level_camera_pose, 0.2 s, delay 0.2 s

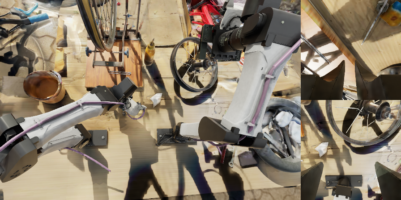R 269 425 288, -1 88 48, 100 1 1, 87. L -86 676 219, 11 92 37, -48 38 -79, 16. Camera 712, 12 96 26, 99 -12 0
R567606322499588548600501501087 L478669305511592537452538421016

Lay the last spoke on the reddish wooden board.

L487671298503600500430502428016
